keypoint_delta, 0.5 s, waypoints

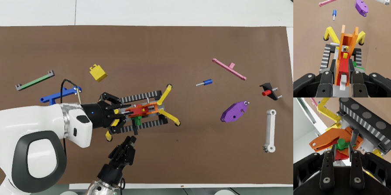R -59 589 -95, 43 46 78, -63 77 -10, 31. L -62 527 17, 71 68 16, 30 -9 -95, 24. Camera 748, 0 99 11, 100 0 0

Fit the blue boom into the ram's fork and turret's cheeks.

R576430547536573408515546441 L448488506487512504463537472
